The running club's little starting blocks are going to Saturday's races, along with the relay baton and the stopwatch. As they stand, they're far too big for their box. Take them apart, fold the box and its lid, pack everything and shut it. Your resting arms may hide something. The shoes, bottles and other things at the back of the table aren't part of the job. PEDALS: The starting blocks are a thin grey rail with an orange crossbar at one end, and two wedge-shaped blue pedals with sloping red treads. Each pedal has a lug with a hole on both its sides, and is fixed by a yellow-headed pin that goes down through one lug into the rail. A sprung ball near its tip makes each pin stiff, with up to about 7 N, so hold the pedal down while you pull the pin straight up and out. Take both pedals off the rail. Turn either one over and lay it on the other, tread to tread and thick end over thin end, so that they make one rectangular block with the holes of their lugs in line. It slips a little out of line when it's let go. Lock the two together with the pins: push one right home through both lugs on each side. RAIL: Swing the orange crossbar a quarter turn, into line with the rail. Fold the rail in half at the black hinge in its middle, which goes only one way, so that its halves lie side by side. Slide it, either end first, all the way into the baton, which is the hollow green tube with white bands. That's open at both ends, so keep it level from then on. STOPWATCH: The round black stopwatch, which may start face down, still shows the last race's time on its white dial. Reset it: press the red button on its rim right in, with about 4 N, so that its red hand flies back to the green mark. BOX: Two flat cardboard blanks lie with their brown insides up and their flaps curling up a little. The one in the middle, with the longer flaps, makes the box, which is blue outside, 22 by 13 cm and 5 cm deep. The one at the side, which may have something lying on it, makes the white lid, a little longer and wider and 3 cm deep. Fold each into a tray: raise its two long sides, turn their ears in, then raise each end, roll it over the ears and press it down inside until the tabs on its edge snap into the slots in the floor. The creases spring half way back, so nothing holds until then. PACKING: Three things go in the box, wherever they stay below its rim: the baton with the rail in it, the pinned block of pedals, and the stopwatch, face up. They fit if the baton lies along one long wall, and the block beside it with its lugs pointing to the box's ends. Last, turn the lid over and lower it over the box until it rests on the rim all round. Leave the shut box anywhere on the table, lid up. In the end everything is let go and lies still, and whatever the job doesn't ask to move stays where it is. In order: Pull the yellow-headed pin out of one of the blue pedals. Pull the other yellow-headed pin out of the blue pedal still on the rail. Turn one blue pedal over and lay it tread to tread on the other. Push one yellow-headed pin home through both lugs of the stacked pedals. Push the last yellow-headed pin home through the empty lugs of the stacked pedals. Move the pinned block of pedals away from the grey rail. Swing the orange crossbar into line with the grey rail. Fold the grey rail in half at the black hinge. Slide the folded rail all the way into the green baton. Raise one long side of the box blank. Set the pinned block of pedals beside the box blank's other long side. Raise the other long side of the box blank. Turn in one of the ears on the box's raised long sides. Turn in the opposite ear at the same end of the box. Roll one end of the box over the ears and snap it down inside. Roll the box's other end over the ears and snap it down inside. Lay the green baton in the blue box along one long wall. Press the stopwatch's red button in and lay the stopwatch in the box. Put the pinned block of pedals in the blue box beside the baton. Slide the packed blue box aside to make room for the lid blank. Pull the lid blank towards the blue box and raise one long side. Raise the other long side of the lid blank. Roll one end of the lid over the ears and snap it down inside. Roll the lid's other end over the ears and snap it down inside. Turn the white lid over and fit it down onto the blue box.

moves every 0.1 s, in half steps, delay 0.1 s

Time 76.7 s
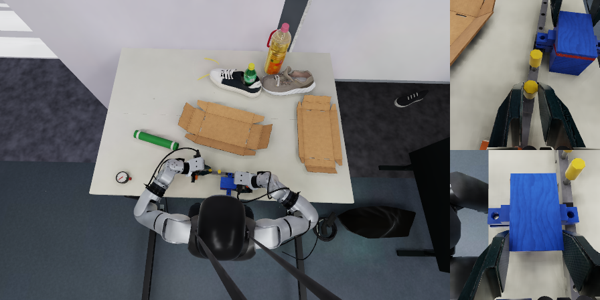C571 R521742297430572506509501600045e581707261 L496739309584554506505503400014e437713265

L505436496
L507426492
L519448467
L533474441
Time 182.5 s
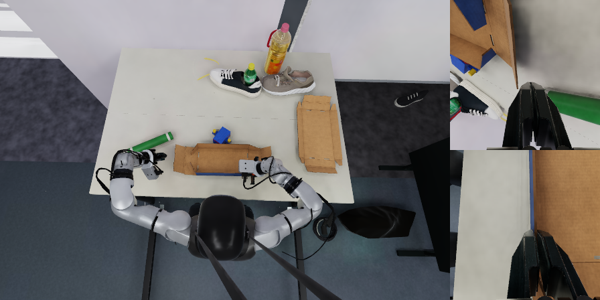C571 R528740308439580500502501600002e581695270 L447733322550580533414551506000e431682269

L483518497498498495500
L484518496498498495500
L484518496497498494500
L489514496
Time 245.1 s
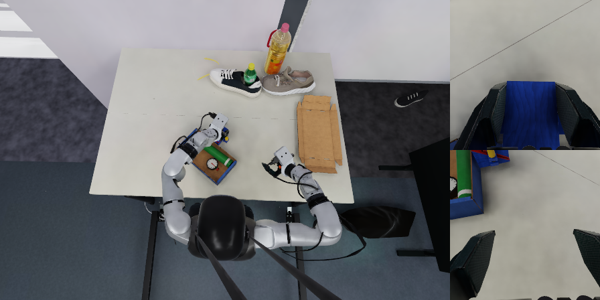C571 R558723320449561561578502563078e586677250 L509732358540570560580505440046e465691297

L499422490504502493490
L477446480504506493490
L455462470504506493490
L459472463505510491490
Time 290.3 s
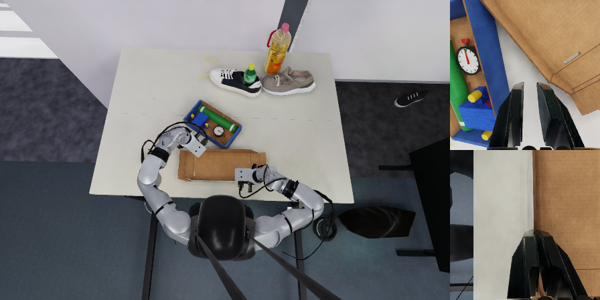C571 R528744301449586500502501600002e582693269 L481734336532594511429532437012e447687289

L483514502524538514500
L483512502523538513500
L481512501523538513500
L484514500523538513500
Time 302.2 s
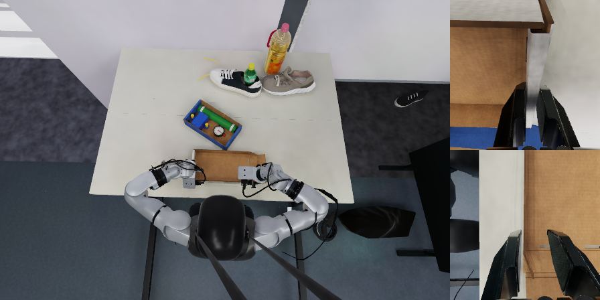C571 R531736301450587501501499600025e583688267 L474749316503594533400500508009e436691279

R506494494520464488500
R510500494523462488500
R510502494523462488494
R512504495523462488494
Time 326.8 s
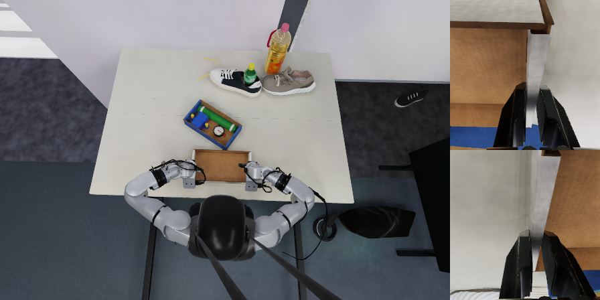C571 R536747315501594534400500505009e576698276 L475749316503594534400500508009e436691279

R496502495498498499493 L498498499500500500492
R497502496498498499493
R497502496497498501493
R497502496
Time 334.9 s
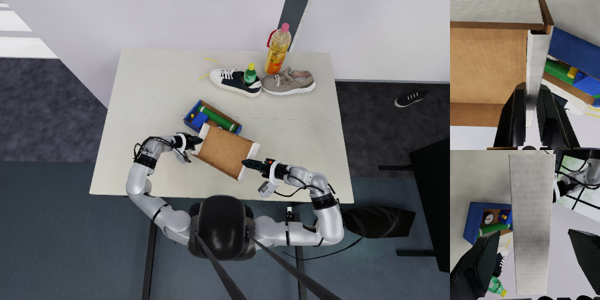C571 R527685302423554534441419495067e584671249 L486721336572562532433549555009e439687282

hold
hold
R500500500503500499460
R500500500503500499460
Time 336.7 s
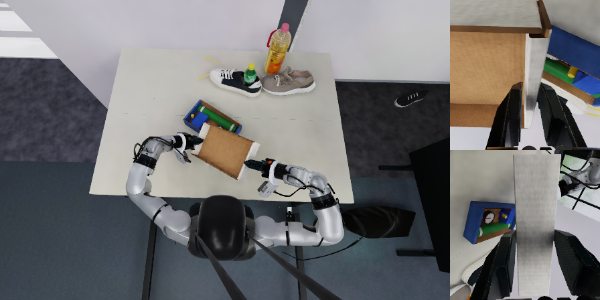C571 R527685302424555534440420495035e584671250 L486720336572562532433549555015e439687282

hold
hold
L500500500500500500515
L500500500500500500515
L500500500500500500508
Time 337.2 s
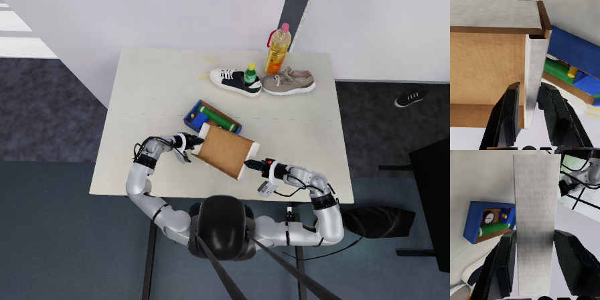C571 R527685302424555534440420495035e584671250 L486720336572562532433549555025e439686282

hold
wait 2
L478482490
L459464479
L450454474
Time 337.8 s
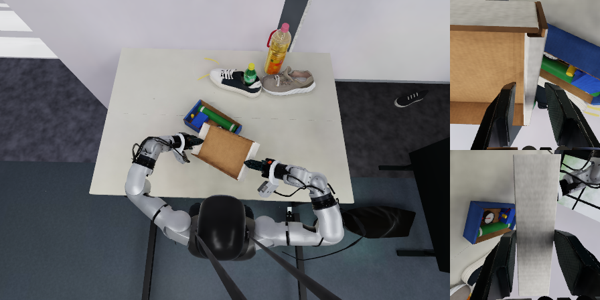C571 R527685302424555534440420495035e584671250 L484719336571562533432549555030e438686281

L443478475
L434502479
L424520480
L444518489
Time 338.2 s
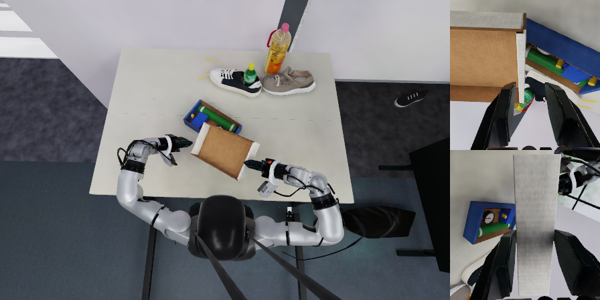C571 R527685302424555534440420495035e584671250 L473715331572561532433550555030e434682276

L451516493497496496500
L451518493492490489500
R502500505486502508490 L458518497487480481500
R504502509474506518490 L476514502483474477500
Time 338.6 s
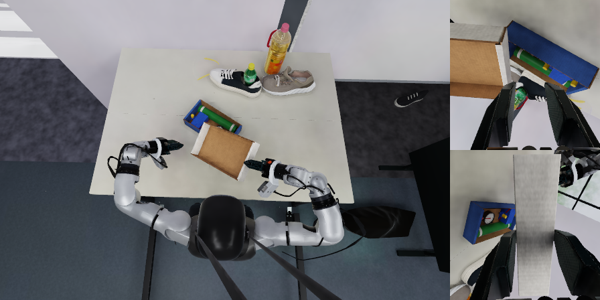C571 R527685302423555534441420495035e584672250 L464718330573559533433554551030e433682273

R507500513463508525490 L492508507480472470500
R511504513460510526490 L493506508478472469500
R508500514460508526490 L496506507479472468500
R508502514458508525490 L496506507479470468500
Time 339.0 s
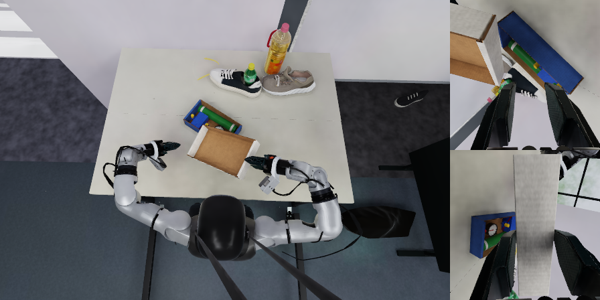C571 R528685305417550526452413514035e585674254 L462720331576552539436569533030e432684273

R508500514458508525490 L498506508479470468500
R511502513458510525490 L498504508481472469500
R508500514460510526490 L498506508482472467500
R507500513460508526490 L498504508480472466500
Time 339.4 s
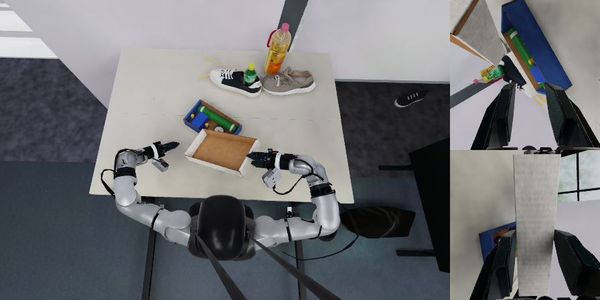C571 R530686308412543519466413537035e585676257 L461722332577544546445582513030e432687272

R507500513460508526490 L497504510479470468500
R508500514460508526490 L497502510479470468500
R509500512460508526490 L495504509479470468500
R509500512460508526490 L493504508481470469500
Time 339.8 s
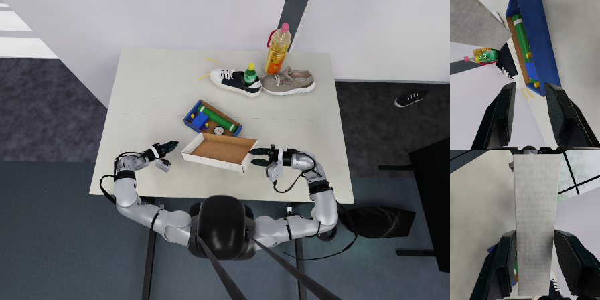C571 R531686310407533514481421558035e585678260 L461723333576537554460592494030e431689271

R508500511461508524490 L493506508481470469500
R507498513461508524490 L492506509482472467500
R507498513460508526490 L493506512480472466500
R507500513460508526490 L491508511480472466500
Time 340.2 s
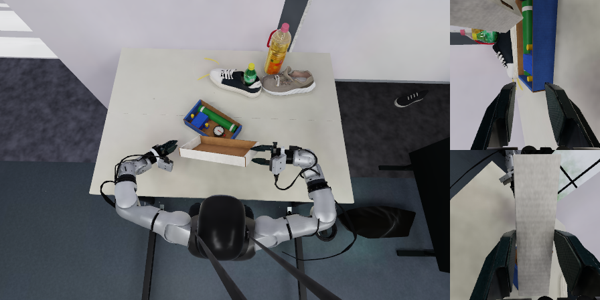C571 R532687313403522513495435576035e585680261 L460724334572530563480595478030e431691269

R507500513460506526490 L491508511480472466500
R507498513461506524490 L493508512481474464500
R508498511461506524490 L492510514480476461505
R508500511461508524490 L491510516480476461505
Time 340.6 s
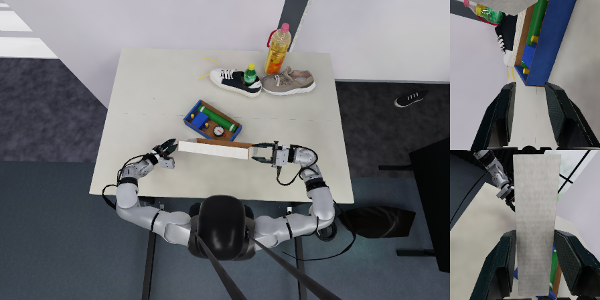C571 R534688316401510513508456589035e584682262 L459726337567524570503594465031e430693268

R508500511460506526490 L487510518482476462506
R505500512462506527490 L486512517482476462500
R504502514463506525490 L485512519482476462500
R504502514461508524490 L485512519482476462500
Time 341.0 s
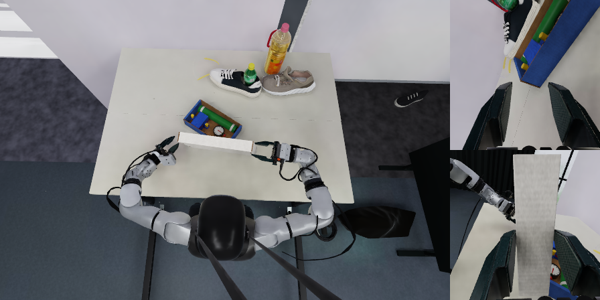C571 R535689319401498517517480596035e584683263 L458727340562517576529586458037e431697269

R503506515461508524490 L486512520483478461506
R500508516461508524490e503520499 L486514517483478461506
R497512517462508522490e502522501 L483512518483478461506
R495508518462508522490 L485512519482478462500
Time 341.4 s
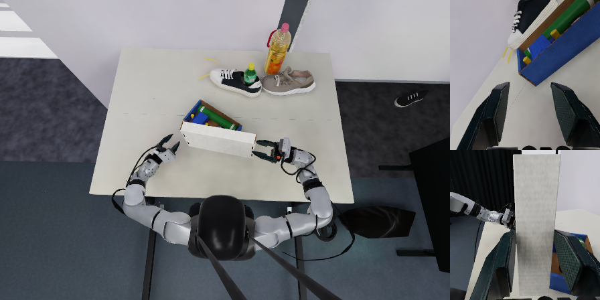C571 R536693322404489525524508597035e584686263 L457730343555512582552572454043e433701269

R493500521465508522490 L486512520483478461500
R492510523463508521490 L485512519483476461500
R490518522461508520490 L488512516483478461506
R489524524461510520490e497530505 L488512516483478461506
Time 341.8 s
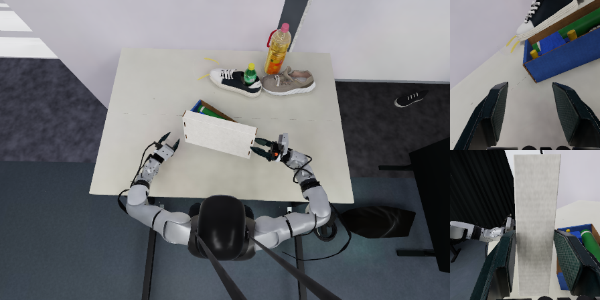C571 R535695326407484534528533590035e584689264 L455731347546509588573553457047e434704270

R488526525461510520490e497536505 L490514517483480461506
R487522527462510518490 L488514516483480461500
R485512531465510517490 L488512516483478461505
R485522531462512518490 L488514516483478461500
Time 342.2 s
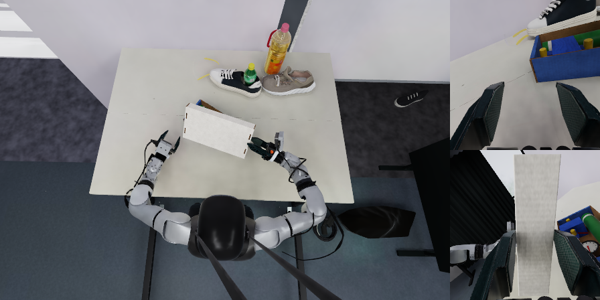C571 R533703331412484545529558576035e583695265 L453733350537508593587531462054e435706270

R485522531464512519490 L490514517483480461505
R487516532465512517490 L490514517482480462500
R485516531465510517490 L494510510489488475500
R490514531466512515490 L500504504493494487500
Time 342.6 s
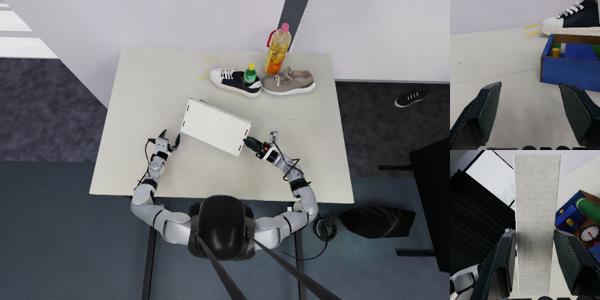C571 R530710336418488556527579556035e580704267 L451736353527510596596507472060e437708271

R490516531466512515490
R488518530465512517490
R490518531465510517490
R491520529465510517490
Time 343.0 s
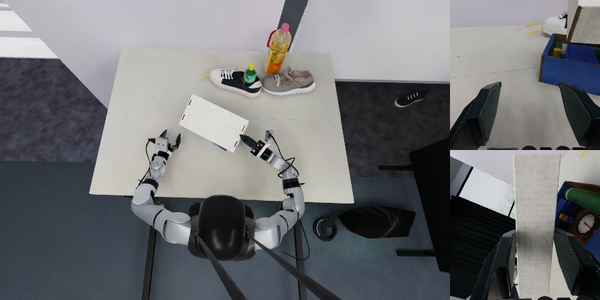C571 R527717341424495564521592532035e572714269 L451736354526511596596503473060e437708271

R488518525466510515490
R490512522473508512490
R489502519481506510490
R496496511491504504490
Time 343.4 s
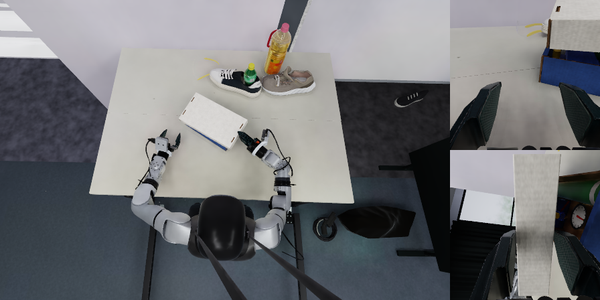C571 R525723345429503570513599509035e564721272 L451736354526511596596503473060e437708271

R491494508494502503490
R491494508494500503490
R486496508493500505490
R488496509493500505490e473504512
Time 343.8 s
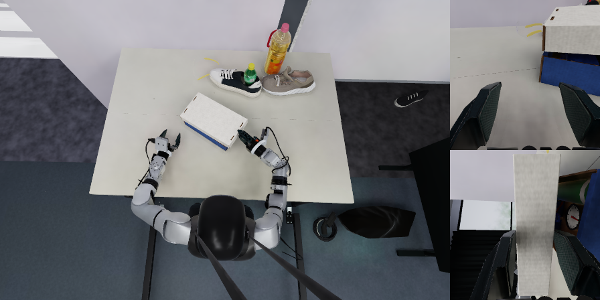C571 R524725347431508572511599499035e560722273 L451736354526511596596503473060e437708271

R488494509494502506490e470504513
R489494508495500504490
R491492504
R492488502
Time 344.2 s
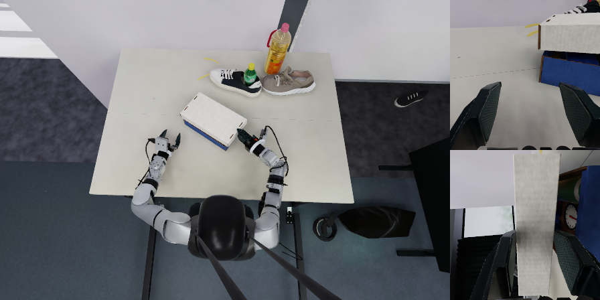C571 R524727348432510573506599491035e556723275 L451736354526511596596503473060e437708271

R488484500506496497490
R488482500506496497490
R488482500506496497490
R488480500508496498490
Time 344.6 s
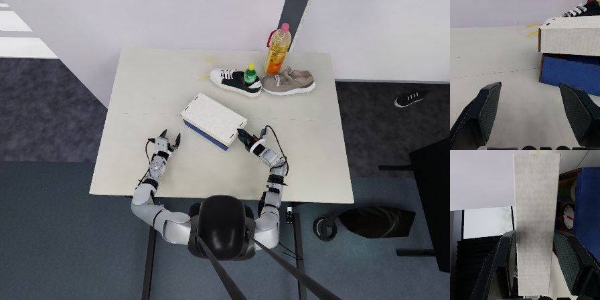C571 R524727348432511573506599490035e556723275 L451736354526511596596503473060e437708271

R489486499505496498490
R492490498
R497494498
hold
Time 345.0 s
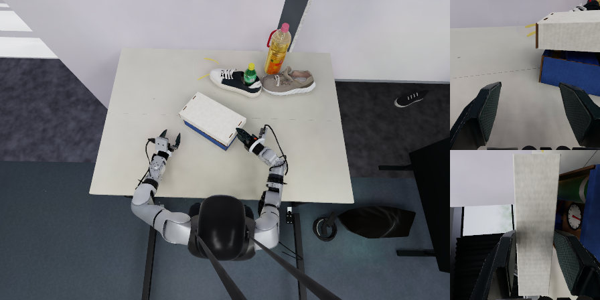C571 R523725348431510572507600493035e556722275 L451736354526511596596503473060e437708271

hold
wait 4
R498500503505498496490
R494500506508494493490
R492500507510492490490
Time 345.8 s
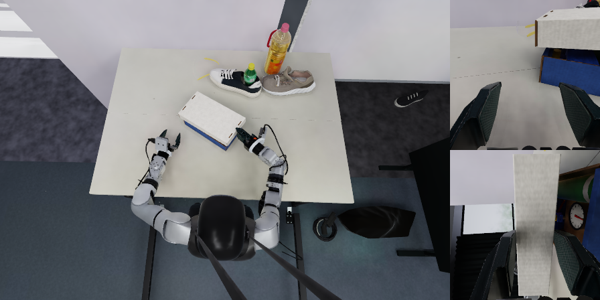C571 R522725348431509571508600495035e556722276 L451736354526511596596503473060e437708271

R493506505509490489490
R496506503506494494490e493492512
R499508502e489498508
R503512499
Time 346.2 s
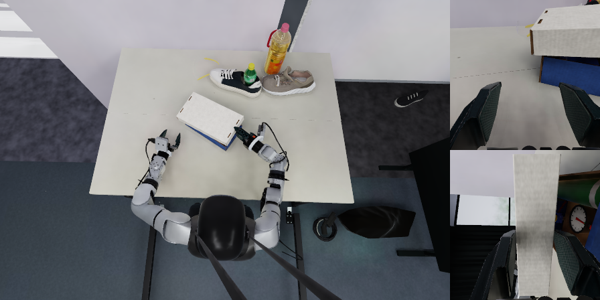C571 R521725349427509568513599501035e556719278 L451736354526511596596503473060e437708271

R508516502
R502520501
R502528501
R502522501
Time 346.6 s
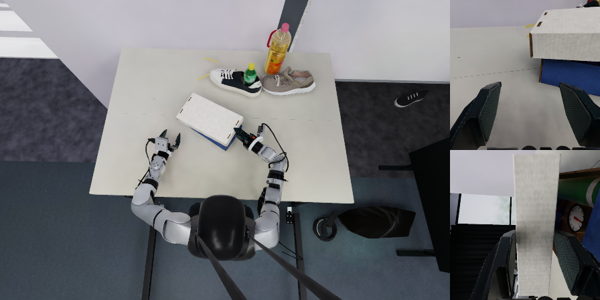C571 R521726349427508568512599502035e555719278 L451736354526511596596503473060e437708271

R503514502
R504508500498504499490
R504508500498506499490
R504504500500508500490
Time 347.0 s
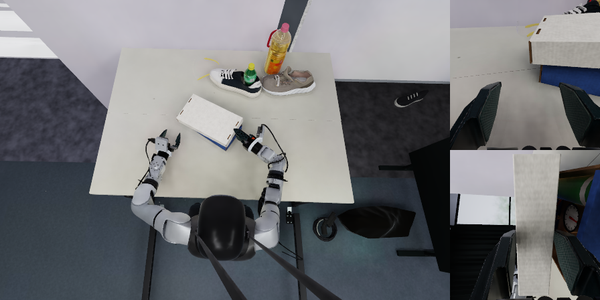C571 R521729349427509568513599501035e555720278 L451736354526511596596503473060e437708271

R504498500502510501490
R504500500500508500490
R503498502
R503506502496502503490
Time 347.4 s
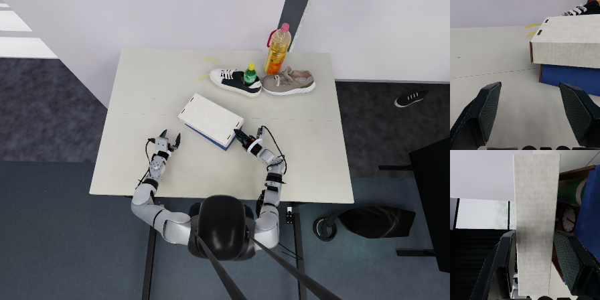C571 R521729349430509571513599501035e554722276 L451736354526511596596503473060e437708271

R502512501493502505490
R502518501492500507490
R502516501492500507490
R502520501492500507490e491500504
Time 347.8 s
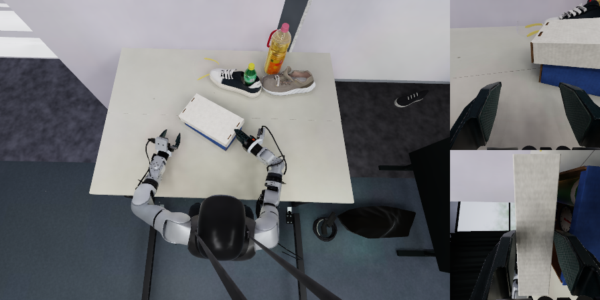C571 R522730349431509571510599497035e554722277 L451736354526511596596503473060e437708271

R502520501491502504490e491500504
R504518500495502504490
R505514496
R505514496499498502490
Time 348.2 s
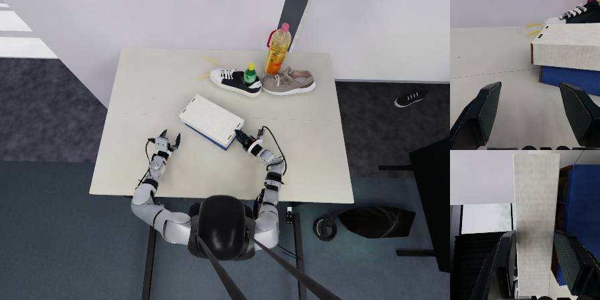C571 R522732349431509571507600494035e554721277 L451736354526511596596503473060e437708271

R506514494
R502518497500498500490
R497518496502498501490
R499526497501500503490
